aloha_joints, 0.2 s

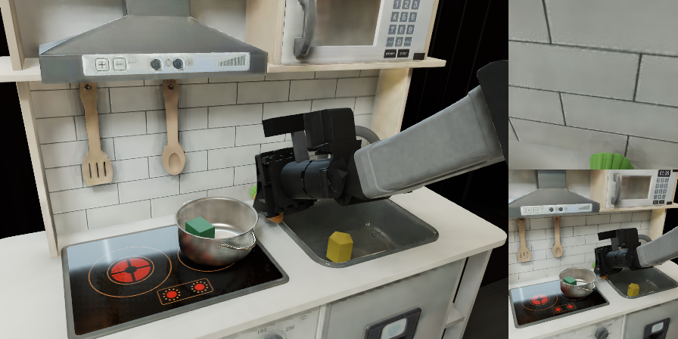R joints -3 106 67 14 -12 -5, 522 4 78, 90 16 -40, 17 -98 -1, 36. Camera -21 300 421, 82 -40 -41, -42 -90 5
[-0.052, 1.845, 1.174, 0.243, -0.210, -0.088, 0.48]

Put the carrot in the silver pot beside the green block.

[-0.060, 1.748, 1.195, 0.118, -0.237, -0.099, 0.10]
